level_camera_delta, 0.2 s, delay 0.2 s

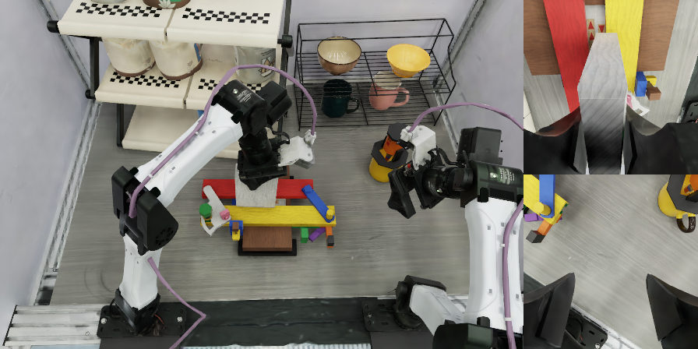R 300 728 408, -39 74 54, 81 0 59, 75. L -21 748 454, 27 96 -5, -2 -5 -100, 28. Camera 953, -1 85 53, 100 1 0

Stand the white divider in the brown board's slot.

R500500500500500500501 L522496507505498495472
